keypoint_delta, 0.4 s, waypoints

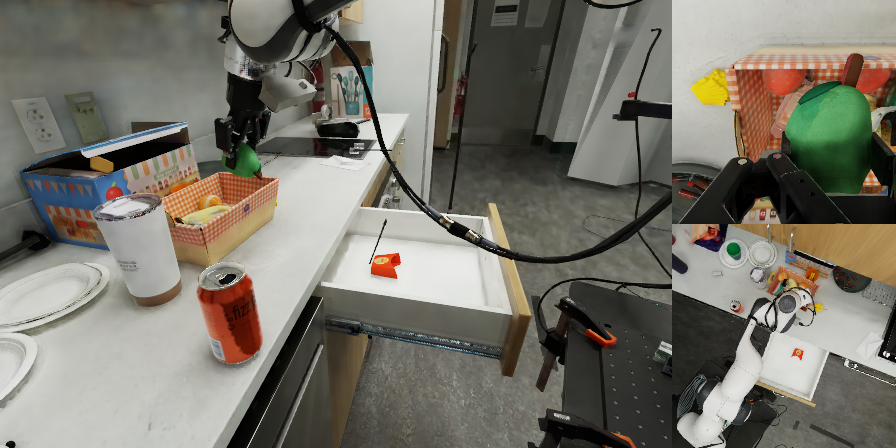R -202 186 658, -29 95 13, -40 1 -92, 59. Camera 543, -2 46 89, 100 4 0

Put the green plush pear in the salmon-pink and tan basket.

R468523498473495469507496542
